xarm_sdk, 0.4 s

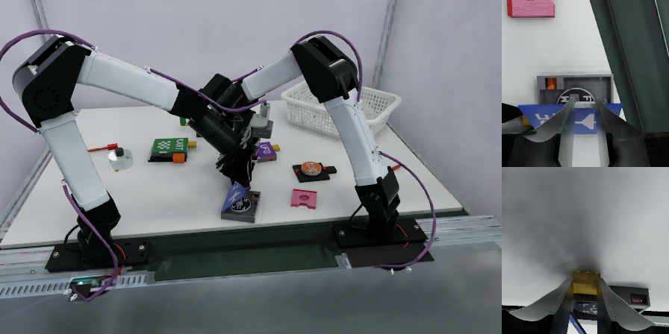R 212 -7 12, -17 7 -98, -26 -97 -2, 24. L 113 -22 103, -20 -70 -68, -97 26 2, 22. Camera -575 52 607, 82 -9 -56, -11 -99 0
right.set_servo_cartesian([211.9, -7.2, 12.0, -178.8, 10.5, -14.9])
right.set_gripper_position(221)
left.set_servo_cartesian([113.5, -21.8, 102.7, 178.5, -46.9, -104.0])
left.set_gripper_position(203)

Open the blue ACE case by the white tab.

right.set_servo_cartesian([212.1, -9.0, 12.0, -179.9, 10.1, -14.6])
right.set_gripper_position(5)
left.set_servo_cartesian([123.2, 29.9, 125.7, 179.6, -53.5, -106.6])
left.set_gripper_position(146)
